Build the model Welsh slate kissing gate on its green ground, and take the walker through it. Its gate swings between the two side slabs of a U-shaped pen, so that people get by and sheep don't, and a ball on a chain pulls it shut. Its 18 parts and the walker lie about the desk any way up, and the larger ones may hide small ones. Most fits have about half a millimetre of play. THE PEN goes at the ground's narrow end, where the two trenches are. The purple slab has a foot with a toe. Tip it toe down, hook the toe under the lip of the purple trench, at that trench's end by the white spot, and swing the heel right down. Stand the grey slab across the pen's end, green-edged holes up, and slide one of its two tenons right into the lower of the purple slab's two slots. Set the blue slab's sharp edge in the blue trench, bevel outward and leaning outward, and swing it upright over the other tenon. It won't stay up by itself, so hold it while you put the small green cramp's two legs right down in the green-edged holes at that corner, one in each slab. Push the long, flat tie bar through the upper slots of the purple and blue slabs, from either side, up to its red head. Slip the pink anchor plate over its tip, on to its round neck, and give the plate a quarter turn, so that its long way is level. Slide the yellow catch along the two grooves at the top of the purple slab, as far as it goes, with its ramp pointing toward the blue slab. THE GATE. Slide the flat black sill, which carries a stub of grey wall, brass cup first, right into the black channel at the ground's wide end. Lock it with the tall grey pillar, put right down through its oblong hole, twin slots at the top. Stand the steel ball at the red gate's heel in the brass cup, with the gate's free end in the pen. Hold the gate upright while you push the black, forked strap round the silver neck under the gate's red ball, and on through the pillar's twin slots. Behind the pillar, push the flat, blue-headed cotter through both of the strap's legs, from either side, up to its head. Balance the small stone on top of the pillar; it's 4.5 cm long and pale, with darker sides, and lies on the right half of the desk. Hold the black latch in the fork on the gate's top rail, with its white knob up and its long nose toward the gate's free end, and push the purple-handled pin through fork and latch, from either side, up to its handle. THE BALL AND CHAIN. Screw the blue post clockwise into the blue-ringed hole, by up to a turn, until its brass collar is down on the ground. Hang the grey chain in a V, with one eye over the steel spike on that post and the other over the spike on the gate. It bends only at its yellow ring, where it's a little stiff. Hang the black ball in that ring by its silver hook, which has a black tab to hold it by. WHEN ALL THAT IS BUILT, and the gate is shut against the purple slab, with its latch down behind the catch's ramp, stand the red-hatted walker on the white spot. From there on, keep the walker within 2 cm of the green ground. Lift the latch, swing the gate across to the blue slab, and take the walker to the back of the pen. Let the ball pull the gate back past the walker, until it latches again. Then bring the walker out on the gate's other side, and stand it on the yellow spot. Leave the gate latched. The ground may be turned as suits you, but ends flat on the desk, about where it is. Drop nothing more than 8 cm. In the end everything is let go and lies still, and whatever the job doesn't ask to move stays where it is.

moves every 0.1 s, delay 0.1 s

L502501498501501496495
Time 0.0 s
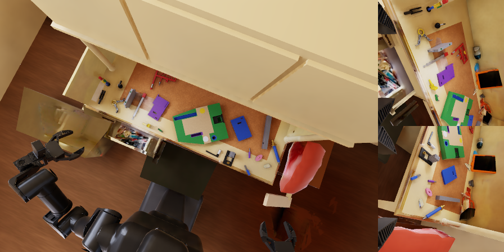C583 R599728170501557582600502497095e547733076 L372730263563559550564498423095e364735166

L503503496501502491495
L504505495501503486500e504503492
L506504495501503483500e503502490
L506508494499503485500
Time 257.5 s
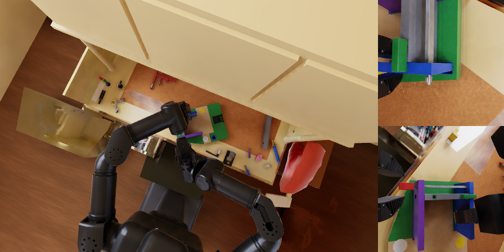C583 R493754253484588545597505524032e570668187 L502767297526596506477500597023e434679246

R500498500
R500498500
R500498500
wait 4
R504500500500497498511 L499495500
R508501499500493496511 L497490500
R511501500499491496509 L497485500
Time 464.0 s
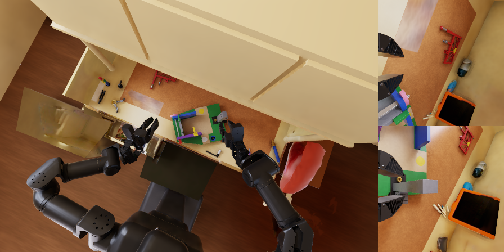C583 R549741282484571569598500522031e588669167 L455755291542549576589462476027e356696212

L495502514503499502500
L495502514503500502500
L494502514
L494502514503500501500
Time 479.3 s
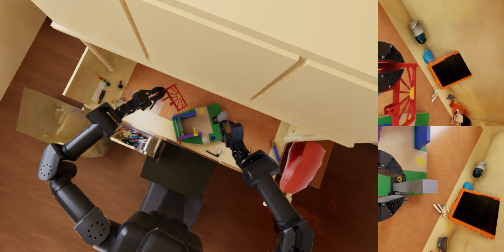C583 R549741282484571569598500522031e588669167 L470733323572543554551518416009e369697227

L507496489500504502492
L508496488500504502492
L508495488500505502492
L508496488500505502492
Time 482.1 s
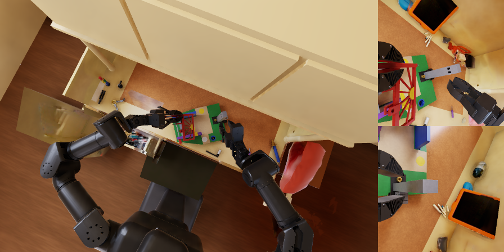C583 R549741282484571569598500522031e588669167 L493725289579558519506524403009e374695232

L510501487499505502492
L508500490500504502492
L508500489500505501492
L508503488500505502492
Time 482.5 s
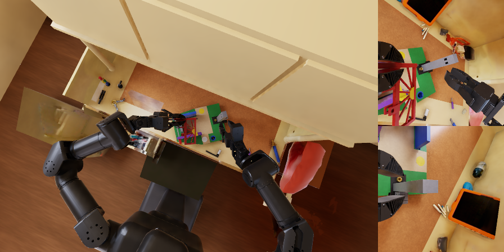C583 R549741282484571569598500522031e588669167 L496725284579560513499523403009e376696233

L510503488500505502492
L510502487500506502492
L509502487500506502492
L509502488500505502492
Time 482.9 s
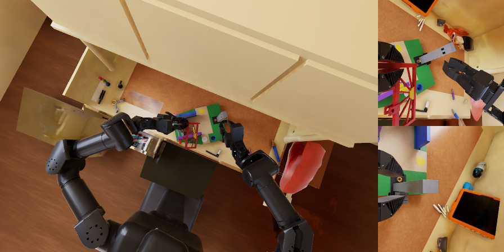C583 R549741282484571569598500522031e588669167 L500726279578562507491523403009e379696235

L509502489500505502492
L509503488500506503492
L509504488499506503492
L509504489499506502492
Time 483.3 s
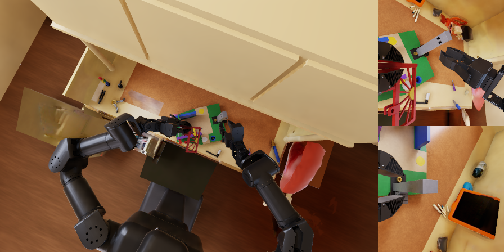C583 R549741282484571569598500522031e588669167 L503726274576565501483522404009e382695237

L509505489500506502492
L510505488500506503492
L510504488500506503492
L506502494500503501492e507506503
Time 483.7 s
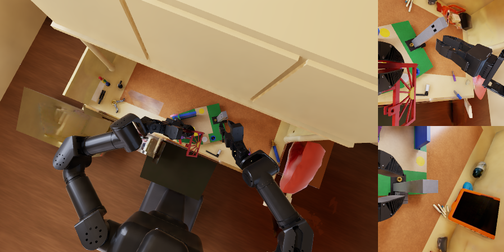C583 R549741282484571569598500522031e588669167 L507728270574567494474521406009e385696239

R498498498499499499492 L505504494500504501492e507506502
R496496497498498498492 L507507490499507502492
R494494496499497498494 L509508488499508503492
R494494496499496499500 L509507490500507503492
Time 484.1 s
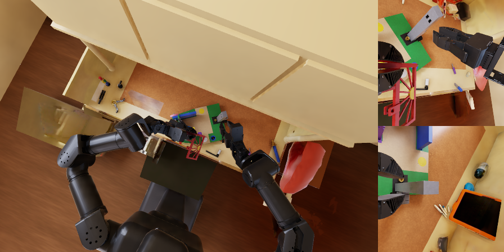C583 R548740281485572568597499523026e588668167 L509730266571569488466520408009e389697240

R495495496498496499500 L509507490500507503492
R498496499 L506505494500504502492
R495496497499498498500 L504504496500504502492
R491496492498496497500 L504505495500505502492
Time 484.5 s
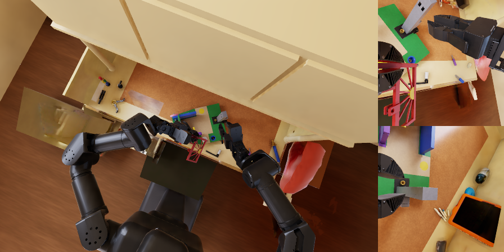C583 R547738280483574566596498527025e587666167 L512732263568572483458518411009e393697242

R487494490498495497500 L506507493500506502492
R487494490498495498500 L506507493500506503492
R488494491498495498500 L506507494500506503492
R488494491498495498500 L506506494500506502492
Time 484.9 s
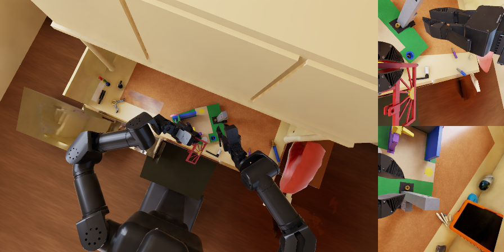C583 R543737276482576562594495533025e587663167 L514734261563574477450517415009e396696243

R491496494499496498500 L503505496499503501492
R491497494499497499500 L502505497500503501492
R489497491499497498500 L503506497500504502492
R487496490498496498500 L503507496500505502492
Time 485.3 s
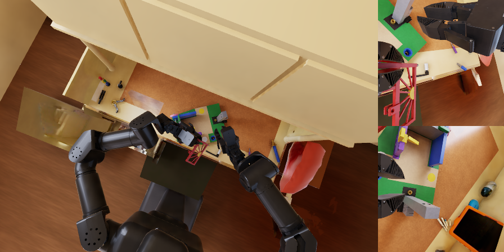C583 R540735273481578560593494537025e586661166 L515736259560575474445516418009e399696244

R487496490498496498500 L503506497500505502492
R487496490499496498500 L503506498499504502492
R487497489499496498500 L503506497500504502492
R488497489498497499500 L503507497500504502492
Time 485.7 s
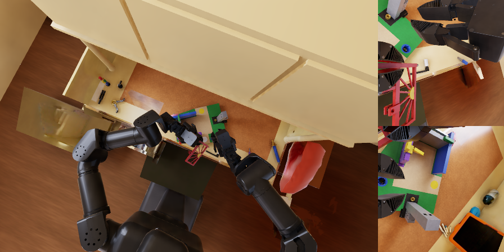C583 R536734269480580557590492542025e586659166 L516738258557577470439514422009e402697245

R491497493 L502505497500503501492e507506500
R491497493499497498500 L501505499
R489498491499496498500 L501506498499501501492
R487497490499497498500 L502507498
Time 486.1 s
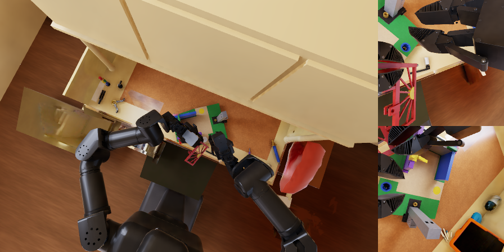C583 R532733265480581555589491545025e585657166 L517740257554578468436513424009e404698245

R488498489499497498500 L502507498500502501492
R487498489499496498500 L501507498
R488498489498497499500 L501508498
R488497489498497499500 L501508498499501500492
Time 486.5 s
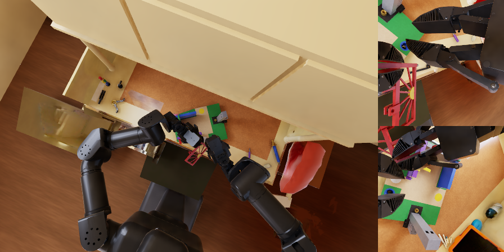C583 R528732261480583553587490549025e584655166 L517742257553578467435513425009e405699245

R492498493499497499500 L501506498
R491499493500497498500 L500504498
R489499490499497498500 L500503498
R487499488498496498500 L500502499
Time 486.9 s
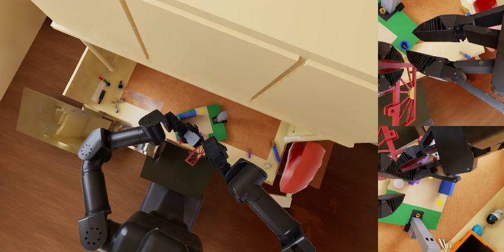C583 R525731258479584551585490552025e584654166 L518743257553578467435513425009e405699245

R489498490499496498500 L500502499
R488499489499497498500 L500502499
R488499489498497498500 L500502499
R488499489498496498500
